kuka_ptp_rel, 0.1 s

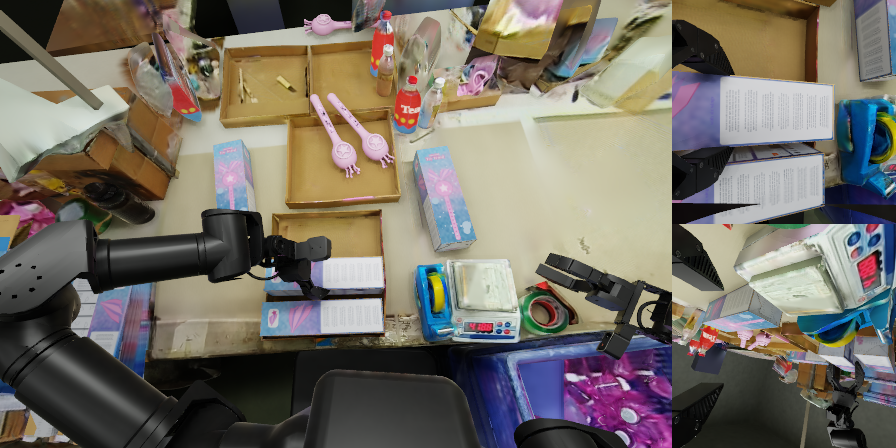R joints 37 -69 -31 -81 79 -64 -48, 361 -393 174, 53 81 -25, -3 31 95, 107. L joints 53 128 36 -129 70 32 -18, 326 117 99, 2 -39 -92, -100 -6 0, 82. Camera 162 18 909, 36 9 -93, 4 -100 -8

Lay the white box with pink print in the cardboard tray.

R: GRIP(107.8)
L: PTP_REL {A1 0.46, A2 -0.17, A3 -0.26, A4 0.21, A5 -0.96, A6 -0.69, A7 -0.03}
L: GRIP(65.1)
